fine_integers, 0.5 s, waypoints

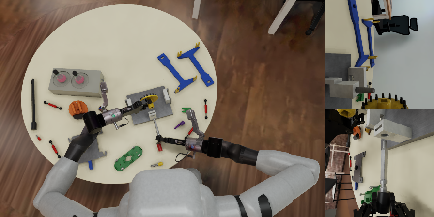R 309 -2 65, 34 84 -42, 11 -48 -87, 22. L 459 35 136, 33 -91 -25, 4 -25 97, 24. Camera 63 -4 1176, 33 -2 -94, -11 -99 -2
30861,-236,6547,-20255,971,-4254,2197,45944,3543,13575,18099,2807,2804,2391

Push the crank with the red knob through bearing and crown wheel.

30861,-237,6546,-20256,970,-4254,0,46239,3828,11031,18095,2826,2766,2056
